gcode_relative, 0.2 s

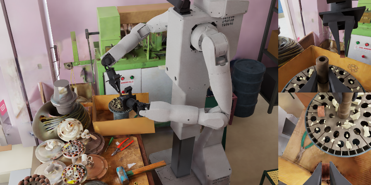R 423 -180 216, -19 59 -79, 98 13 -14, 11. L 437 -75 236, 33 -93 -13, -94 -34 0, 16. Camera 891 1496 1391, -28 -78 -56, -94 34 0

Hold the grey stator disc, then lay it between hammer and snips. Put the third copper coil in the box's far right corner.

T1 G91 G1 X38.8 Y-21.6 Z-5.7 A-6.0 B-3.8 C-12.0 S0.0
T2 G91 G1 X0.9 Y-0.3 Z0.6 A0.0 B0.1 C-0.1 S0.0
